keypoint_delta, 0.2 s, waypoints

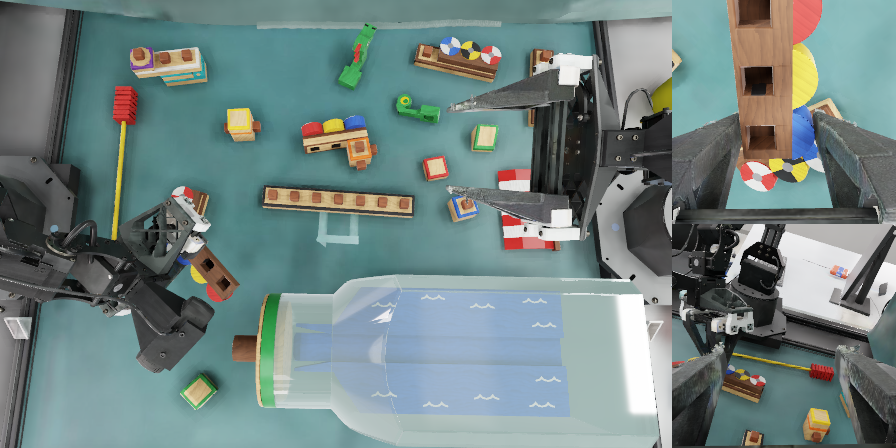R 115 369 143, -100 -2 1, 1 -31 95, 61. L -185 587 87, 27 94 20, -69 33 -64, 37. Camera 667, 1 98 21, 100 -1 0

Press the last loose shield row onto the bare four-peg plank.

R462516513501487498502471482 L535470528589458548527475505
